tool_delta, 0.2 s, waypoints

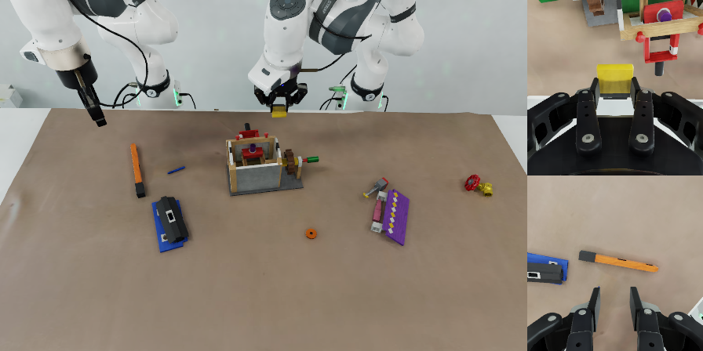R -390 602 625, 0 100 1, -50 0 86, 33. L 63 649 729, 2 97 23, -100 2 -2, 39. Camera 853, 2 80 60, 100 -3 0

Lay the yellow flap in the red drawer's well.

R500500500500500500499 L507555516496499492461
